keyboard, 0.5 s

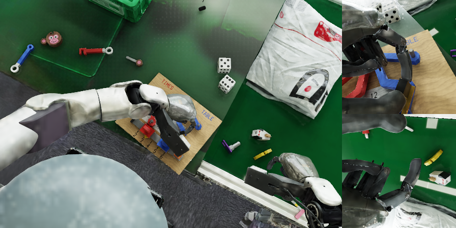R 276 1013 106, -27 95 -15, 7 17 98, 36, tips 93 96 104, 39 147 135, 15 103 70, -4 109 76, -20 104 68. L 34 1087 246, 1 93 -37, -95 -11 -30, 14, tips 91 -111 95, 40 -134 130, 15 -102 70, -3 -112 70, -17 -107 70. Camera 1157, 0 96 27, 100 0 0

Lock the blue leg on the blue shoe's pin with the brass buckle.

R> z5 L> f6 w1 x14
